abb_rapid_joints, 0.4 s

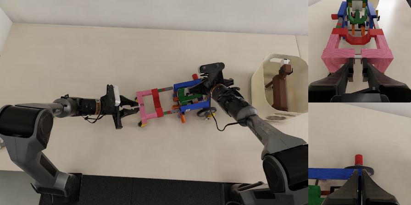R joints 18 95 -48 -29 3 32, 399 -169 125, 67 18 -72, 27 -96 1, 4. L joints -7 108 -36 86 -57 -28, 287 91 88, 22 -84 -49, -97 -26 1, 28. Camera -3 0 878, 37 2 -93, 6 -100 0
T_ROB_R: MoveAbsJ [18.3,94.8,-48.4,-29.5,3.4,31.5], vmax, fine, tool0;
T_ROB_R: g_MoveTo 4.0;
T_ROB_L: MoveAbsJ [-7.3,107.6,-36.0,86.2,-56.6,-27.7], vmax, fine, tool0;
T_ROB_L: g_MoveTo 27.9;

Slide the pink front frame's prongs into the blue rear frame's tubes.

T_ROB_R: g_MoveTo 0.0;
T_ROB_L: MoveAbsJ [-8.0,107.6,-36.5,85.8,-56.3,-28.1], vmax, fine, tool0;
T_ROB_L: g_MoveTo 0.0;
